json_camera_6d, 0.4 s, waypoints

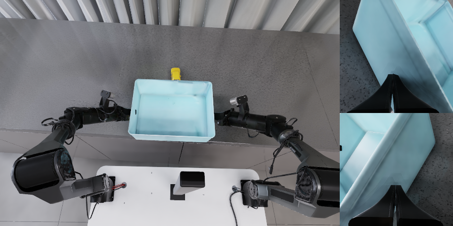R 179 11 763, -74 -14 66, 67 -19 72, 0. L -158 -4 766, 76 -9 65, 65 18 -74, 0. Camera 751, 0 -42 -91
{"right": {"position": [0.179, 0.011, 0.763], "rotation": [-0.029, -0.972, -0.235, 0.671, -0.193, 0.715], "gripper": 0.000}, "left": {"position": [-0.158, -0.004, 0.766], "rotation": [0.053, -0.980, -0.194, 0.649, 0.182, -0.739], "gripper": 0.000}}

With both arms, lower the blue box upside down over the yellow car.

{"right": {"position": [0.162, 0.015, 0.741], "rotation": [-0.037, -0.972, -0.233, 0.580, -0.210, 0.787], "gripper": 0.000}, "left": {"position": [-0.123, 0.006, 0.747], "rotation": [0.050, -0.980, -0.192, 0.568, 0.186, -0.801], "gripper": 0.000}}
